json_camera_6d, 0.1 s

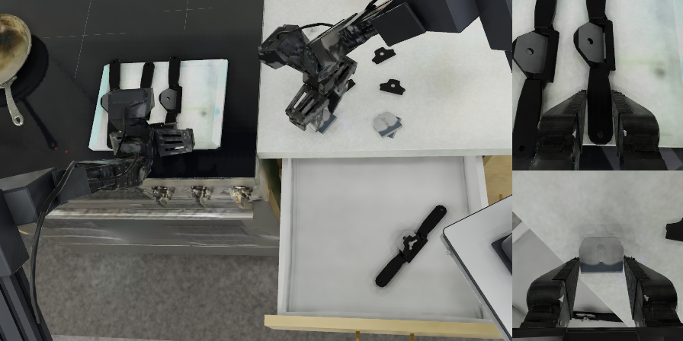R 124 -98 897, 9 36 93, 65 -72 22, 44. L -173 -88 955, 13 -45 88, 99 -3 -16, 24. Camera 850, -16 -35 -92
{"right": {"position": [0.124, -0.098, 0.897], "rotation": [-0.752, -0.586, 0.301, 0.653, -0.724, 0.224], "gripper": 0.044}, "left": {"position": [-0.173, -0.088, 0.955], "rotation": [-0.101, -0.893, -0.438, 0.986, -0.033, -0.162], "gripper": 0.024}}

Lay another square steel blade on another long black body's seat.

{"right": {"position": [0.078, -0.114, 0.888], "rotation": [-0.835, -0.531, 0.143, 0.548, -0.780, 0.302], "gripper": 0.040}, "left": {"position": [-0.173, -0.087, 0.955], "rotation": [-0.097, -0.895, -0.435, 0.987, -0.031, -0.157], "gripper": 0.012}}
